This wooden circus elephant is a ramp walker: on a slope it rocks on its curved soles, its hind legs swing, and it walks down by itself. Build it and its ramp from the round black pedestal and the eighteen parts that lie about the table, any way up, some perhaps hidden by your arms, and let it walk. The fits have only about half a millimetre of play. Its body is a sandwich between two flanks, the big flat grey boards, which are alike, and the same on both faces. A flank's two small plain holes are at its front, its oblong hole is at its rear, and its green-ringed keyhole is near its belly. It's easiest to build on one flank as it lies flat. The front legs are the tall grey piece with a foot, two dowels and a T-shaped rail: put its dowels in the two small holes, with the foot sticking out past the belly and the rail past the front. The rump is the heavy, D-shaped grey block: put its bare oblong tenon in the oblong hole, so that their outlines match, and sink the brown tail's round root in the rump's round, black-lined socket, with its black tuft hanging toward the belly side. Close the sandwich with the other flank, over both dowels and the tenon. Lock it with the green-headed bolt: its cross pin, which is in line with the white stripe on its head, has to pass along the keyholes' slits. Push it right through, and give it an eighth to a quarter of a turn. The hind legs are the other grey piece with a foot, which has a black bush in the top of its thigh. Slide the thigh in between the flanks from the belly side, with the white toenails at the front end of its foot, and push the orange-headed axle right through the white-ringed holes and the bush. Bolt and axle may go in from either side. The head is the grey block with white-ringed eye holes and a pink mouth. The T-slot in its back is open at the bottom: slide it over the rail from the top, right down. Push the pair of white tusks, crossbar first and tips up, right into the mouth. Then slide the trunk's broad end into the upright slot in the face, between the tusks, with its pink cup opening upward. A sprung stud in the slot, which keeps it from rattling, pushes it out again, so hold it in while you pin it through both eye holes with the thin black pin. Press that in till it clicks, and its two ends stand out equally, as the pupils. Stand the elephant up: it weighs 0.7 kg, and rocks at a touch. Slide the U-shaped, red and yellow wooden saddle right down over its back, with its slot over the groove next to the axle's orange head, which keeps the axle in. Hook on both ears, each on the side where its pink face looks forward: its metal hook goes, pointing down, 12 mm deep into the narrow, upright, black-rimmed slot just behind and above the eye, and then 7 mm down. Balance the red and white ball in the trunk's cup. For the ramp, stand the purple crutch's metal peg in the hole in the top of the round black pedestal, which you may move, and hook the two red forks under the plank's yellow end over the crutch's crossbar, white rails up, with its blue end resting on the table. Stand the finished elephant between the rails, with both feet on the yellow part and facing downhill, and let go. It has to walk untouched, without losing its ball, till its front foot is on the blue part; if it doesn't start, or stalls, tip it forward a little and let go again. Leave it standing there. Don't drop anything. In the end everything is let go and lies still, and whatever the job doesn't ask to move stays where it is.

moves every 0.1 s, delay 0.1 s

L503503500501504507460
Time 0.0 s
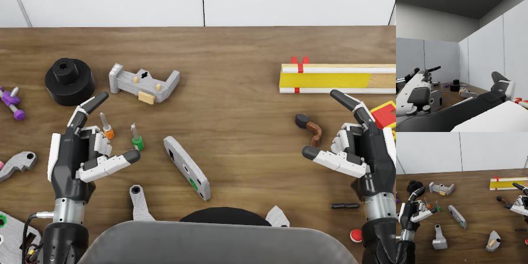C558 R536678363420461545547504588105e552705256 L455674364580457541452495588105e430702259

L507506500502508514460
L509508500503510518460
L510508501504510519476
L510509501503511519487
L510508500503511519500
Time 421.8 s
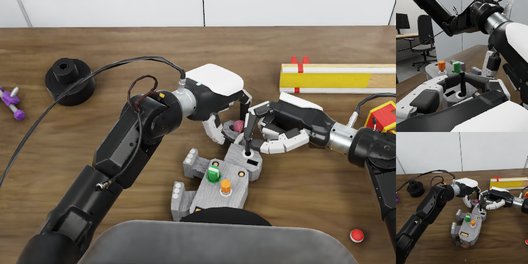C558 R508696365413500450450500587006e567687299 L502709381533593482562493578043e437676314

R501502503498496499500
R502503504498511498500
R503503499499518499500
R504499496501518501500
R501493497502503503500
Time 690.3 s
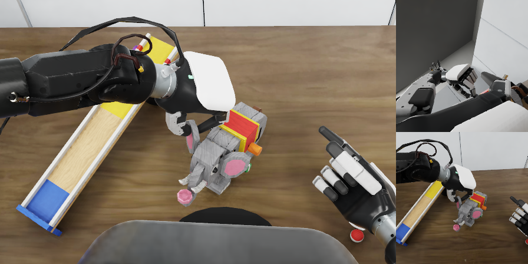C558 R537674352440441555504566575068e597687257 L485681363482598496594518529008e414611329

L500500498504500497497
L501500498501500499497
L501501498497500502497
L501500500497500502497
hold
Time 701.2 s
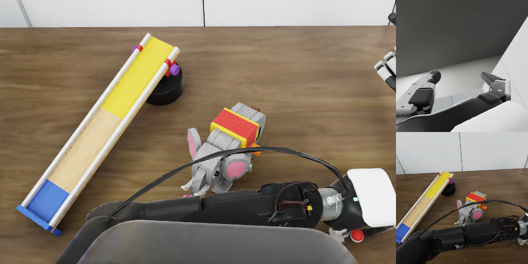C558 R563650382440423520504522597069e599677283 L552714329507600494598494519024e459672317

hold
hold
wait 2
L500500500500500500489
L499500500500500500489
L500500500500500500492
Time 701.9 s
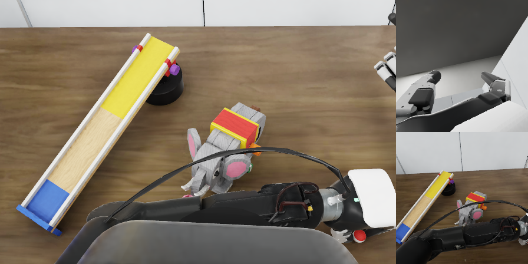C558 R563650382440423520504522597069e599677283 L552714329507600494598494519020e459672317

L500501500500500500492
L499501500500500500492
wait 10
L499485500
L498471500
L489459502508503498490
L479455505515506496490
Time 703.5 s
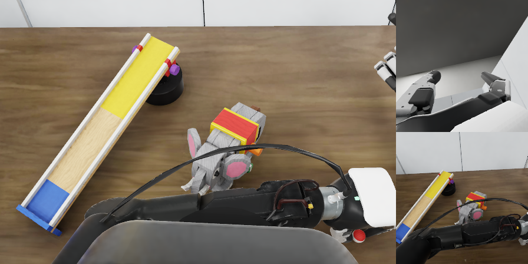C558 R563650382440423520504522597069e599677283 L550706328507600496598494517020e456670318

L469463504519508496490
L465470505519507497490e461497503
L465477502519507498490e461500499
L465479500518508497490
L465481500518508497490
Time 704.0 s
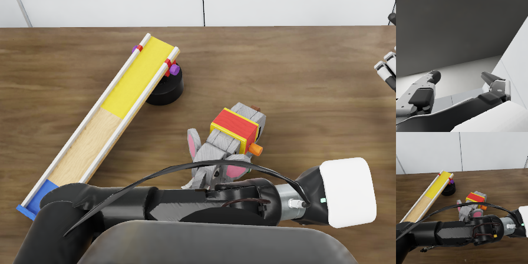C558 R563650382440423520504522597070e599677283 L536692331515595527599484501020e440666321

L464483501518508497490
L465485501518508498490
L464487501518508498490
L464489501518508498490
L464490500518508498490
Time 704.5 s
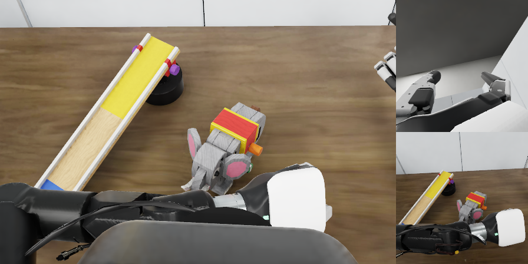C558 R563650382440423520504522597070e599677283 L520683332526580553596480482020e420663319

L464492500518507498490
L464494500518507498490e454495475
L463497501517507499490
L463498501516507499490
L462498503517507498490
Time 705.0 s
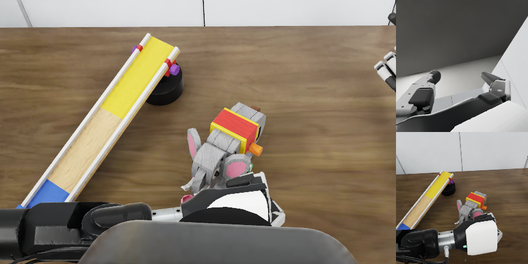C558 R563650382440423520504522597070e599677283 L505679333539558571591484463020e399660309

L462500503517506498490
L462503505517505498490
L463505504517505498490
L465507504516505498490
L468508505513504499490e484507469
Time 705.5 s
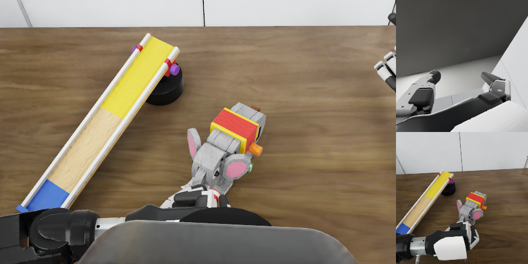C558 R563650382440423520504522597070e599677283 L490678333553531579584493447020e385657297

L474507505510503499490e490512472
L483508507507501498490
L490510507505500499490
L494510506503500500490
L497507504503500499490e506519486
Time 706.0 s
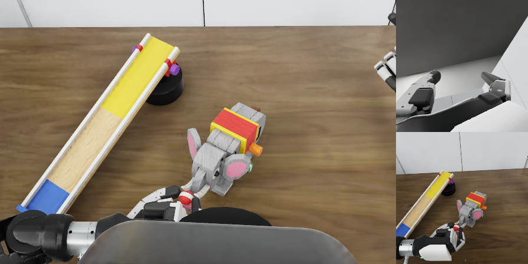C558 R563650382440423520504522597070e599677283 L482683335556521580582498443020e382661288

L497505503503501499490e507523484
L497506504
L497505504501499499490
L499504504
L501503503e508515491
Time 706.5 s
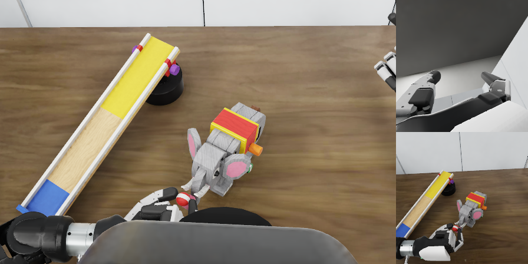C558 R563650382440423520504522597070e599677283 L481685336556519580582499443020e384666284

L501501502e507514492
L500500502
L500499502
L500499502
hold
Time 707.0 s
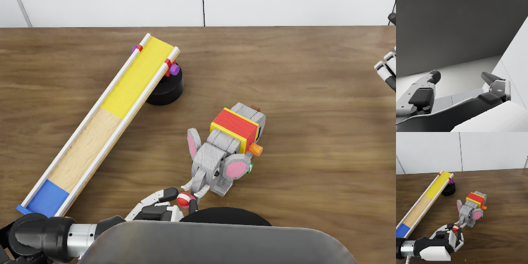C558 R563650382440423520504522597070e599677283 L481686336557518581582499443020e385670282

hold
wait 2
L501502501
L501505502
L501505502
L502505502e507511494
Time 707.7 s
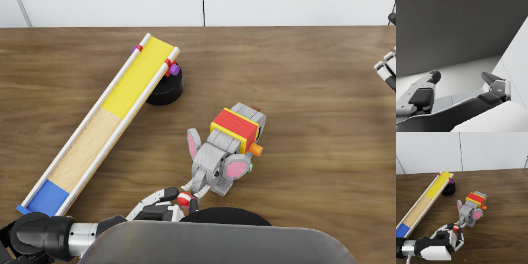C558 R563650382440423520504522597070e599677283 L481688337556519581582499443020e386671282

L502505502e509514493
L501504503
L500503502
hold
hold
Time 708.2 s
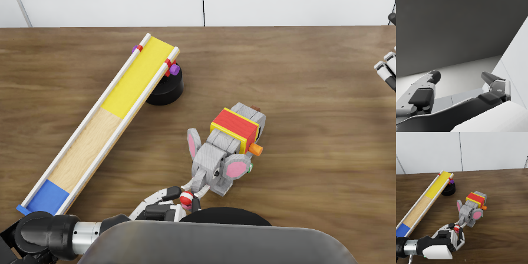C558 R563650382440423520504522597070e599677283 L482689338557518581582499443020e388674281

hold
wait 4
L500499500500500500528
L500499500500500500528
L500499500500500500515
L500500500500499500505
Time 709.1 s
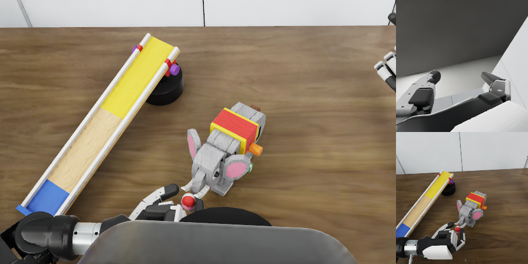C558 R563650382440423520504522597070e599677283 L482689338557518581582499443034e388674280

hold
hold
hold
L497499496
L495498492
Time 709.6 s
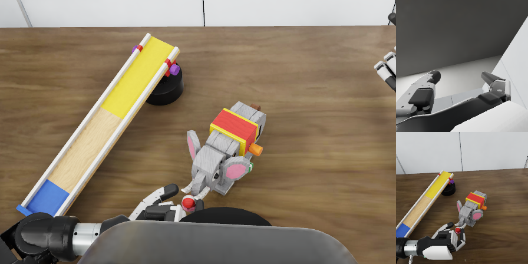C558 R563650382440423520504522597070e599677283 L482689338556518581582499443034e388674279

L494498490
L494499492
L494499493e499504487
L494498493e500505487
L495498493
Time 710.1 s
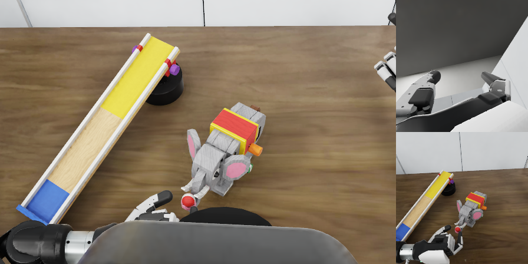C558 R563650382440423520504522597070e599677283 L479688334555518581583500444034e386674276

L497498493
L498500495
L499500497
hold
hold
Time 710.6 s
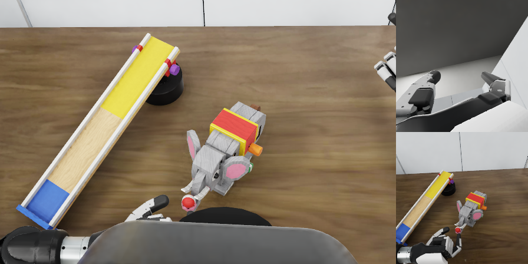C558 R563650382440423520504522597070e599677283 L479688333556518581583499444034e386674273

hold
hold
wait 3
R493506496495498500532 L487493503500498500500
R487512493490496499532 L474485506500495500500
R484515490488495499518 L468481507500493500500
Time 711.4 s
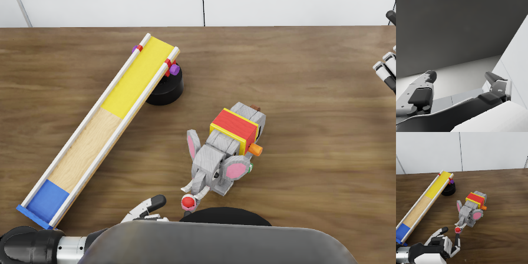C558 R561651381440423523502527596096e600677282 L474686333554518582584499445034e383672272

R484518489487496498505 L468481507500492501500
R483518488486496498500 L467481508500492500500e486485482
R483517488487495499500 L467481508500492500500e488487482
R483517488487495499500e514488495 L467482507499492500500
R483518489486495498500e515484497 L467481506499492500500
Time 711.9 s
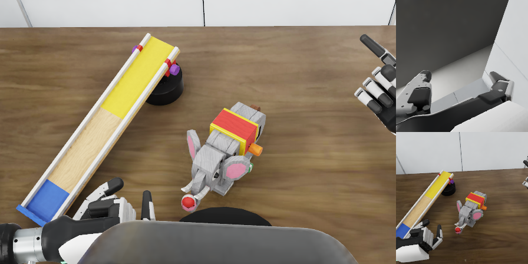C558 R554658377438429535495547588098e603676278 L460676337544518588590499456034e376664265

R483518489487495496500 L468482507500492500500
R483514489488495497500 L467482508500492500500
R483514489488495498500 L466480508500492500500
R483514489488495499500e510484504 L467480508500492500500e492486486
R483514489488496499500e511482507 L467481508500492500500e494488485
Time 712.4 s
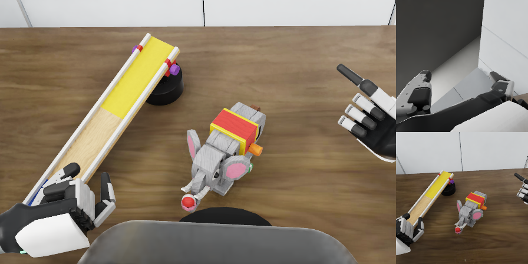C558 R546666373434439545490566575098e607671278 L444667341532518593594500467034e370655260

R483515490488496497500 L467481508500492500500
R484514490488495497500 L467482507500492500500
R483514490488495498500 L466482508500492501500
R483515490487495498500 L466482508500492500500
R483514490488495498500e505484513 L467481508500492500500
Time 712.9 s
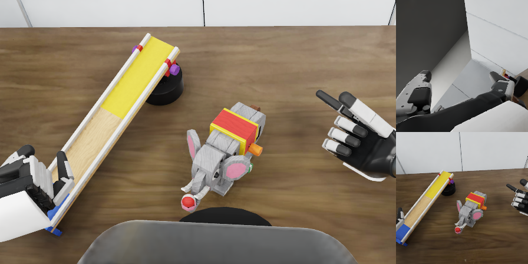C558 R539673369430451553487580558098e610666281 L430658344521519596598499478034e367647255

R483514490488495498500e505481514 L467481507500492500500
R484514490488495497500 L466480507500492500500e497488490
R484513491488495498500 L466481508500492500500e498490491
R481516489486495498500 L479489505500495500500
R477520487484494498500 L491496502
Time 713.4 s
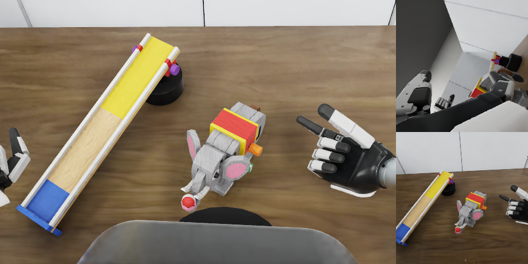C558 R532680365426464558485591538098e610661287 L416650348510518598599500490034e365641251

R474521485482492498500e493488522 L498501500
R474521485482492498500e492486525
R485512493490495497500
R488511495492496497500
R487513493489497498500
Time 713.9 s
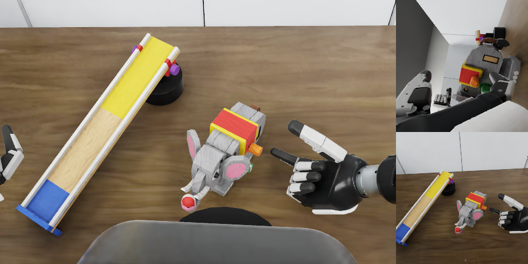C558 R522688360421479557483598513098e607658295 L416650348510518598599500490034e365640251

R485515491489496499500
R490509494493497499500e495492512
R491506498495498499500e495491512
R491504501497498499500
R492503503497499499500
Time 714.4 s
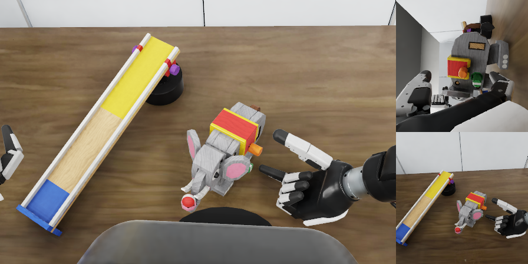C558 R516693358418487556484599500098e604656299 L416650348510518598599500490034e365640251

R491504501497499500500
R492504500497499499500
R492504500497499499500
R492503500497499499500
R494503501
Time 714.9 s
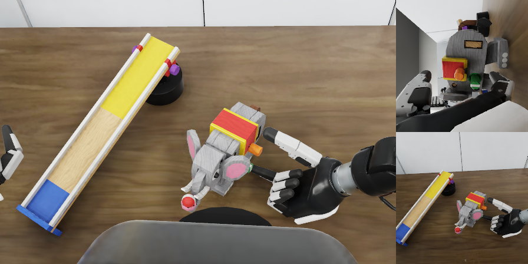C558 R512694358417489555484599495098e601656303 L416650348510518598599500490034e365640251

R497502501 Le501505499
R499502500e500496503 Le501505499
hold
hold
hold
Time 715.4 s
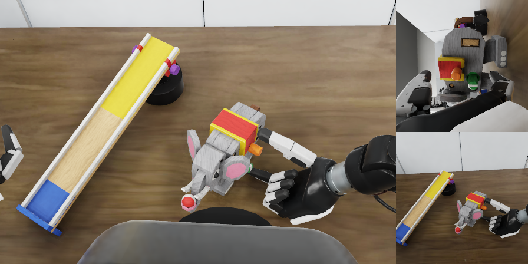C558 R511695359417491555485599494098e600656304 L416650348510519598599499490034e365641251

hold
hold
R496500503
R493500505499500500500
R492499506
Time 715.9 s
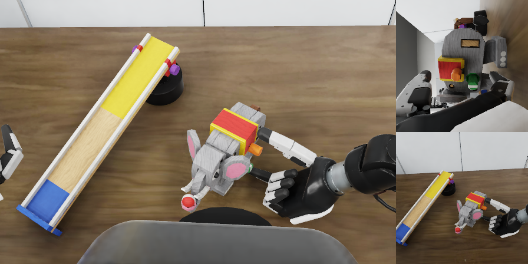C558 R510694360417491555485599493098e599656305 L416650348510519598599499490034e365641251

R491499505
R494500503
R495501503
R494501503
R493501504
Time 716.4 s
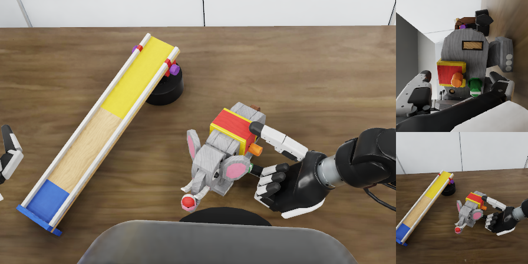C558 R507694362417490555484599493098e597656307 L416650348510519598599499490034e365641251

R495500502
R498501501499500500487
R500501500499500500487
R500501500500499500495
hold
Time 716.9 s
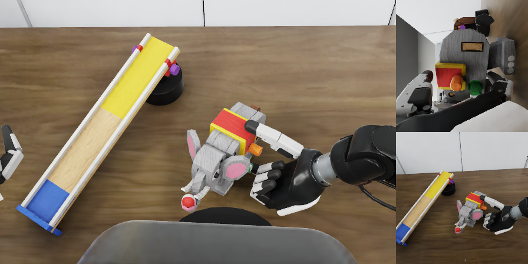C558 R506694362417490555484598493092e596656309 L416650348510519598599499490034e365641251

hold
hold
R500500499500500500490
R500500500500500500490
hold
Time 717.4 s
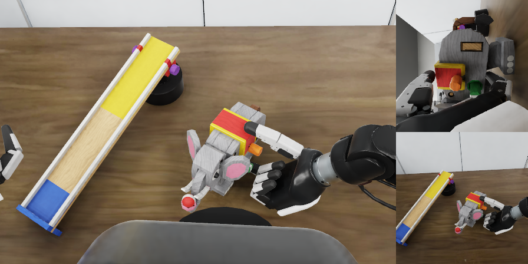C558 R506694362417491555484598493084e596656309 L416650348510519598599499490034e365641251

hold
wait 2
R500500500500500500487
R500500500500500500487
R500500500500500500490
R500500500500500500490
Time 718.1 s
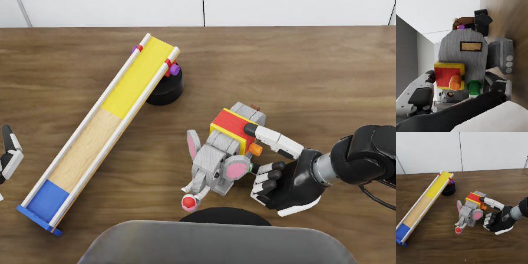C558 R506694362417491555484598493082e596655309 L416650348510519598599499490035e365641251

R500500500500500500490
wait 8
R500487500
R500474500
R497460502
R493446507504500501490
R481437516507500503490
R473436522509499503490
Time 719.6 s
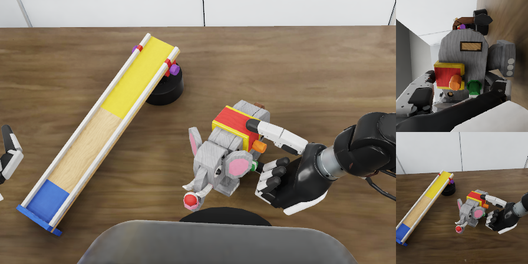C558 R506685362417498556490599488082e595649312 L416650348510519598599499490035e365641251

R467441524509499502490
R465445524509499502490e471481525
R463448526509500502490e468482524
R462449527509500503490
R463453526509500502490
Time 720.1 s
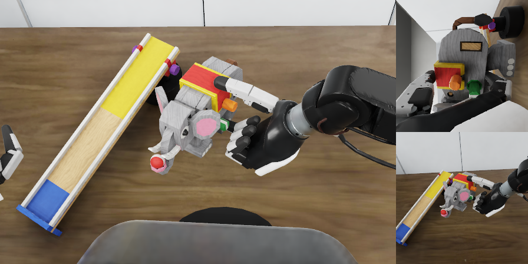C558 R494670371417496555492600495082e586642322 L416650348510519598599499490035e365641251

R465456525509500502490
R472463520508500502490
R472466521508500502490
R468469522507500502490
R473471521507500502490
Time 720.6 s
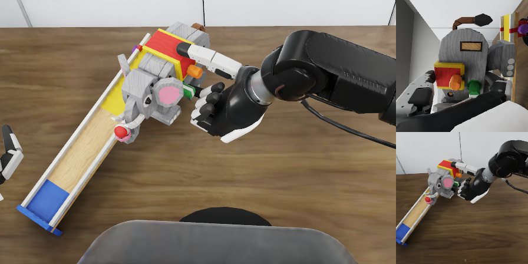C558 R482660380417494555495600503081e572635329 L416650348510519598599499490035e365641251

R470473520507500501490
R466476521508499501490
R470477519507500502490
R472485517506500502490
R473491516506500502490
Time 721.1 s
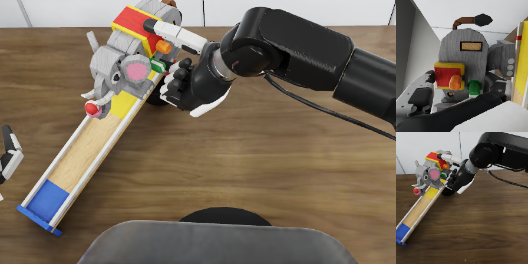C558 R469657389416493554498599511082e557632333 L416650348510519598599499490035e365641251

R476495516506500502490e473504501
R482492511504500503490e481504500
R489494506502500504490
R494495504502500504490
R496497503502500504490
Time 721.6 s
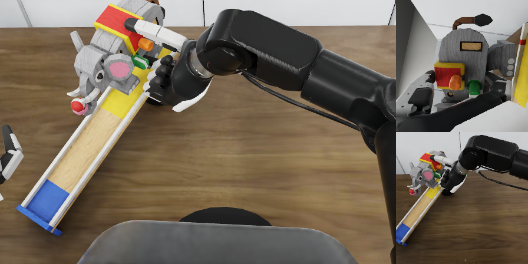C558 R464661393416492554500599514082e550634334 L416650348510519598599499490035e365641251

R496497503502500504490
R495496502502500503490
R495495502502500503490
R495493502502500504490
R495492503502500504490
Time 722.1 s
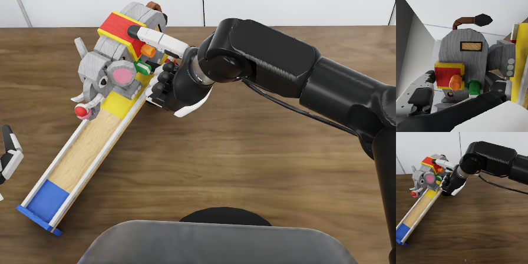C558 R464665394416492554500599514082e549636334 L416650348510519598599499490035e365641251

R495492502502499504490
R496490502503499503490
R496488503503500503490
R496486502502500504490
R495485502502500504490
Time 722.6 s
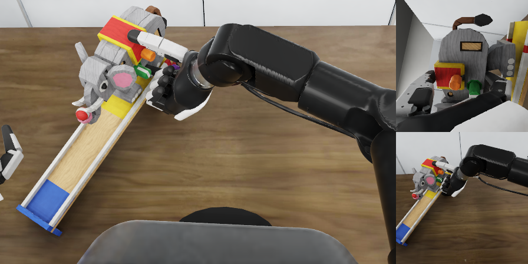C558 R463667393416493553500599515082e549637333 L416650348510519598599499490035e365641251

R495485502502500504490
R495485503502500504490
R496487502502500503490
R497490502
R499494501
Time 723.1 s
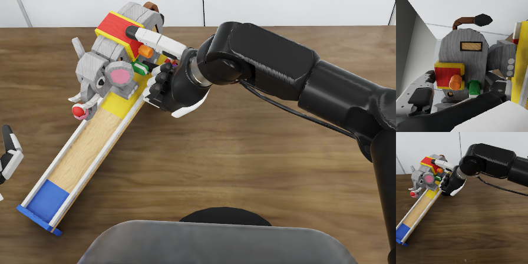C558 R462664394416489553498599516082e549637334 L416650348510519598599499490035e365641251

R500497501
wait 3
R501505501499501500490
R502511501
R502510501
R502513500498500500490
